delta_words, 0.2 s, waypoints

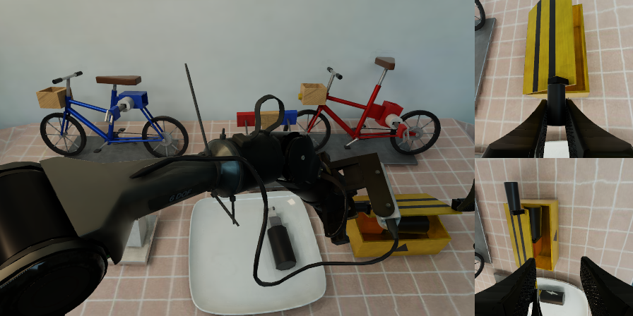R 318 364 222, -8 96 28, 3 28 -96, 45. L 177 430 296, 60 77 21, 3 24 -97, 16. Camera 541, -2 72 70, 100 2 0

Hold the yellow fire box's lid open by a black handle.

R right 0 close 1 L right 6 down 2 near 10 ccw 2 tipright 2 close 16
